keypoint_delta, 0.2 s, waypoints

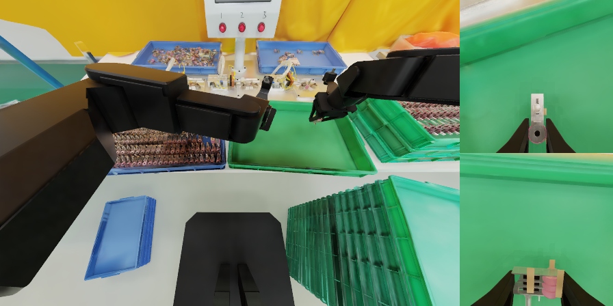R 310 333 334, 0 98 20, 100 0 -1, 35. L 100 337 335, 27 76 60, 91 0 -41, 12. Base. Camera 379, 0 87 50, 100 0 0

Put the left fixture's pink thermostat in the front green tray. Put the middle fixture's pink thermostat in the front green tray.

R500506499534500500463500500 L501503500488500506510500496 B500500500
